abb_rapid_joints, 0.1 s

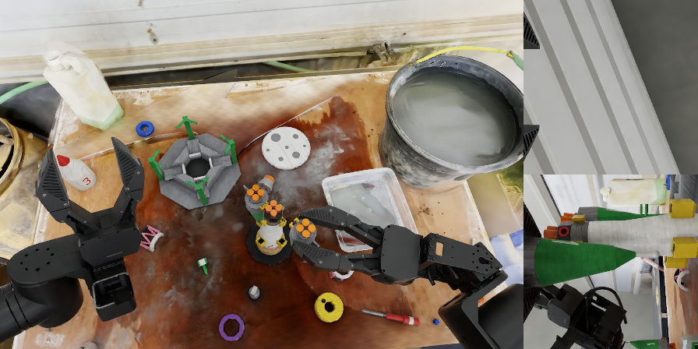R joints 34 -43 -11 -136 141 -7 -43, 308 -82 225, 34 94 0, -94 34 1, 42. L joints -41 68 -77 -119 -19 -14 90, 382 198 392, 47 -8 88, 33 -91 -26, 67. Camera 155 -5 761, 44 -3 -90, -7 -100 0
T_ROB_R: MoveAbsJ [33.8,-43.0,-11.3,-136.1,141.0,-7.0,-42.5], vmax, fine, tool0;
T_ROB_R: g_MoveTo 41.6;
T_ROB_L: MoveAbsJ [-40.7,68.1,-76.9,-118.7,-18.8,-13.6,89.8], vmax, fine, tool0;
T_ROB_L: g_MoveTo 67.5;

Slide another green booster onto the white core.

T_ROB_R: MoveAbsJ [33.5,-43.1,-11.1,-136.3,140.9,-7.0,-42.7], vmax, fine, tool0;
T_ROB_R: g_MoveTo 0.0;
T_ROB_L: MoveAbsJ [-34.5,69.4,-73.3,-119.7,-16.6,-16.3,89.9], vmax, fine, tool0;
T_ROB_L: g_MoveTo 67.6;
